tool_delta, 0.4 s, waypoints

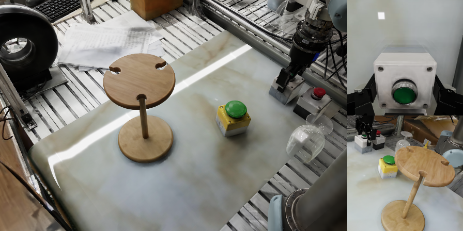R 372 667 633, 0 100 1, 76 -1 65, 74. Camera 718, 2 80 60, 100 -2 0

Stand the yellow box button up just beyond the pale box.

R503479439500500505513
